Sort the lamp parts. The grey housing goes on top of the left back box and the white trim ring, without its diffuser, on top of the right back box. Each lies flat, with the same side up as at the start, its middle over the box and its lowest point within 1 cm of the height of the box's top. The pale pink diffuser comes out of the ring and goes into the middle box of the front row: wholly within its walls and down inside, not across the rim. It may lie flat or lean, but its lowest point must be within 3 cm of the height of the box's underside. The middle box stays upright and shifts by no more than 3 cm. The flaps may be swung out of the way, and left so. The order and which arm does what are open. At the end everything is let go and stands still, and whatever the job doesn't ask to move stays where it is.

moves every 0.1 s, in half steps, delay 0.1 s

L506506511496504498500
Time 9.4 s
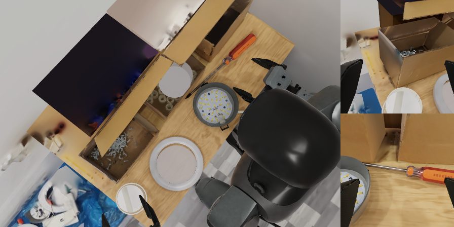C581 R544738311421532552556503583082e614702261 L473713234458526587590499544082e531723203

L511510522489508496500
L529526541477518491500
L543542555466528487500e508468462
L565568563459544488487e515460456
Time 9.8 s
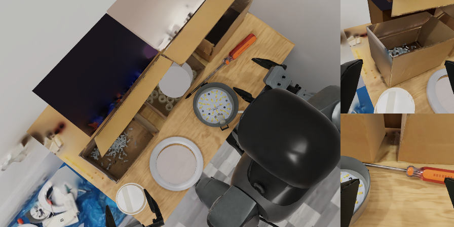C581 R544738311421532552556503583082e614702261 L476716239465534587593499537082e531722202

L586582569461558488487
L597586567472564495480
L598588559474564500486
L601576541484560506482e516472479
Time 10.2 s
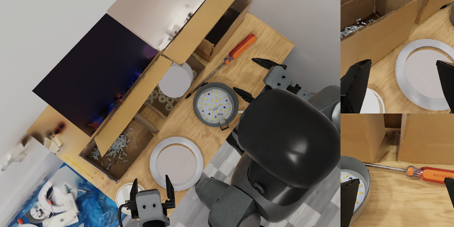C581 R544738311421532552556503583082e614702261 L491730250497554584600497506061e533716195

L601566525489558506488e519468476
L593548506497550505489
L581534498502546506495
L567522486504536505500
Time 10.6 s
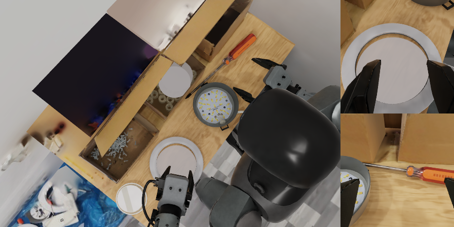C581 R544738311421532552556503583082e614702261 L509741254524560577596499471043e536711192

L553516482505532503500e506472482
L537508485504522502500e497472481
L525504490503516500500
L513498500506506498500
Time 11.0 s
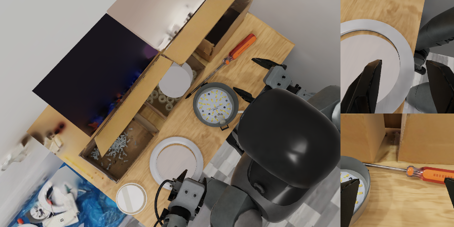C581 R544738311421532552556503583082e614702261 L516744251534559573590501457043e538708190

L507500499
L504500499
L503498500
hold
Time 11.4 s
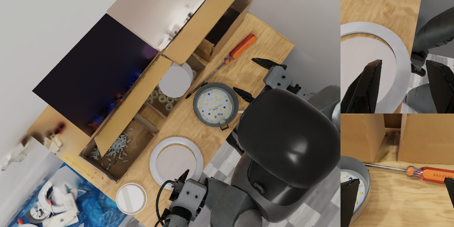C581 R544738311421532552556503583082e614702261 L517744250535558573590501456043e538708190

L503498500
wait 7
L501502502
L503506503
L502508506
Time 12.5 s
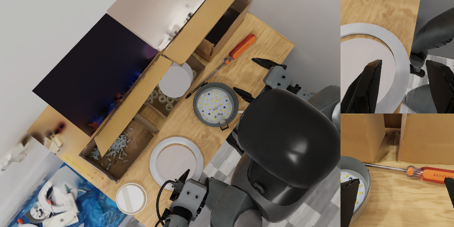C581 R544738311421532552556503583082e614702261 L517744251536558574590501456043e538708190

L500508503
L498510501e491494495
L498512501e491494495
L500514503
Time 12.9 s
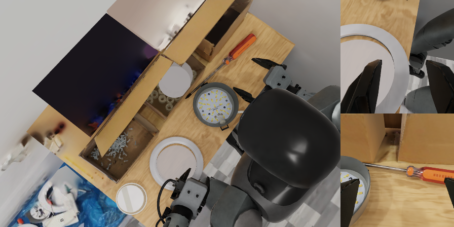C581 R544738311421532552556503583082e614702261 L518745251536557573589500455043e537708190

L499512506
L497514503
L497514500
L497514500
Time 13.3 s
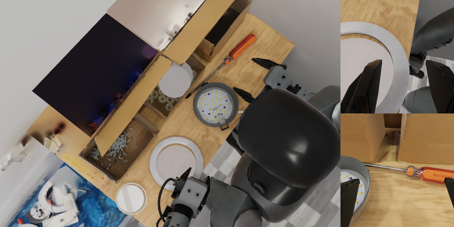C581 R544738311421532552556503583082e614702261 L518746252537557574590500455043e536708190

L497512500
L497512500
L497514500
L497512500
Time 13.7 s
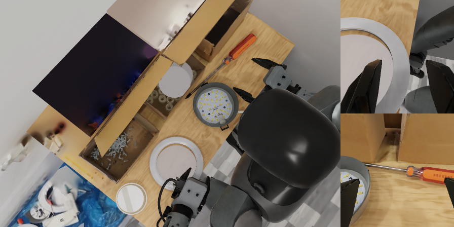C581 R544738311421532552556503583082e614702261 L518748252537557574590500456043e536708190

L496512501
L496512501
L498514501
L498514501
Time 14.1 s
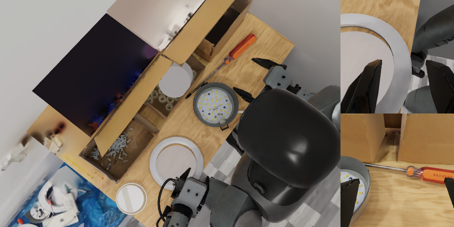C581 R544738311421532552556503583082e614702261 L518749252537557574590500455043e536709190

L499516498
L500500500500500500500
L500500500
L500498500
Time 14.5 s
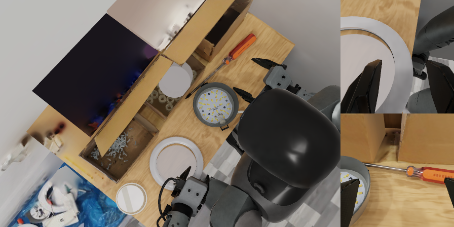C581 R544738311421532552556503583082e614702261 L518750252537556575589502455043e536710191

hold
hold
L499500498501500502460
L499500498501500502460
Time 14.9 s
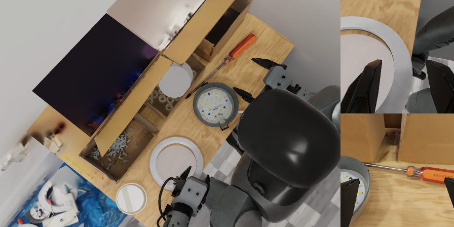C581 R544738311421532552556503583082e614702261 L518750252537556574589501455030e536710191

L497500500501500502471
L497502500498500501482
L497502500497498500482
L497502500497498500482
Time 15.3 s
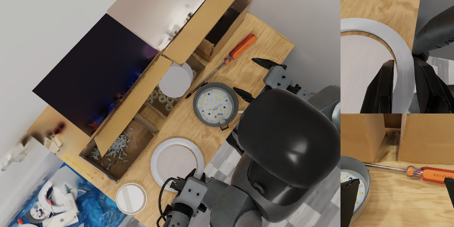C581 R544738311421532552556503583082e614702261 L518749252537556575589502455019e536709191

L504502492
L513504484
L521504478
L525504474497498503490
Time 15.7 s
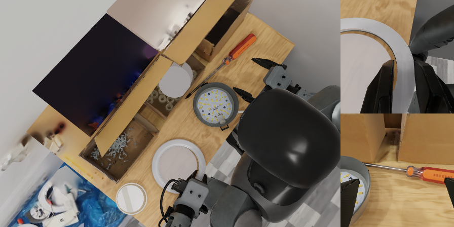C581 R544738311421532552556503583082e614702261 L520749251536556575589502455018e538708190

L525506471
L525506471494500502490
L522506474
L519506476
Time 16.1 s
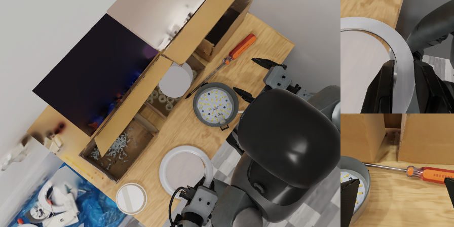C581 R544738311421532552556503583082e614702261 L524749247536556575590502456018e542704189

L513494484
L507484489
L502464496
L498448501500498503485
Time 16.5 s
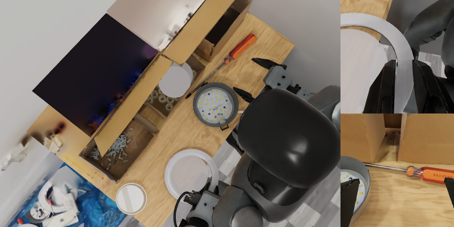C581 R544738311421532552556503583082e614702261 L527748244536558573589501455015e545701189

L498452504501498502486
L497462503501498502486
L497480503
L498490501
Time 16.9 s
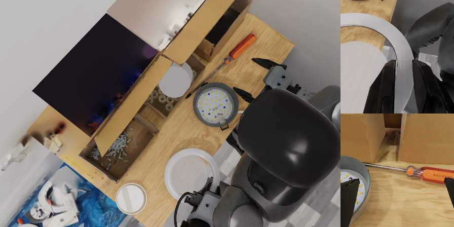C581 R544738311421532552556503583082e614702261 L527741244535558573590502456015e546696187

hold
hold
hold
L494488505504502502490
L491478510508504504490
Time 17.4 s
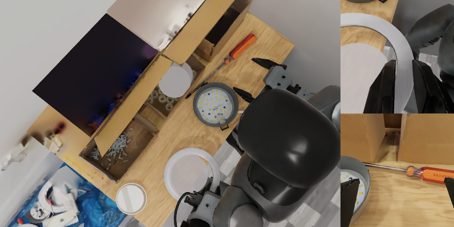C581 R544738311421532552556503583082e614702261 L526739244535558574590502456015e545696187

L481454524518508506490
L471434534526510510490
L465420552535512510490
L464416566536512509490e430518491
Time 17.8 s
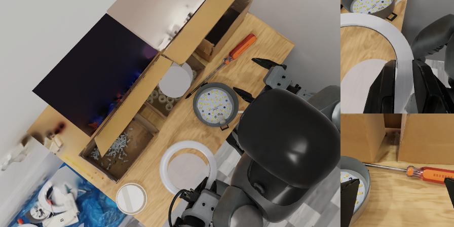C581 R544738311421532552556503583082e614702261 L523732248537551577587511452015e541697186

L458428584532510504490e399530498
L453440596527508501490
L457450601522502498490
L464456597515500496490
